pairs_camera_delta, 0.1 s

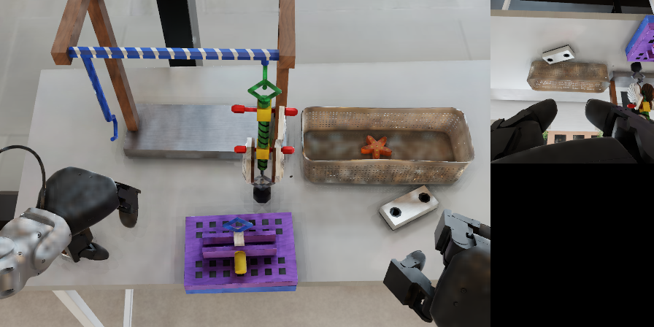R 195 93 557, 1 -21 98, -100 5 2, 28, tips -20 81 124, -18 116 116, -53 60 57. L -173 96 726, 16 56 81, 56 -73 40, 39, tips 4 58 128, 3 105 132, 42 40 58. Camera 702, -2 -55 -83

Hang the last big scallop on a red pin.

R: position x=+1 y=+0 z=+0 rotation rx=-1.0 ry=-0.5 rz=+0.2 grip=+7 thumb thumb_x=+0 thumb_y=+1 thumb_z=+0 index index_x=+0 index_y=-1 index_z=+0 middle middle_x=+0 middle_y=+0 middle_z=+0 | L: position x=-23 y=-12 z=-2 rotation rx=+7.9 ry=-4.4 rz=+8.0 grip=+6 thumb thumb_x=+0 thumb_y=+1 thumb_z=+0 index index_x=+0 index_y=+0 index_z=+0
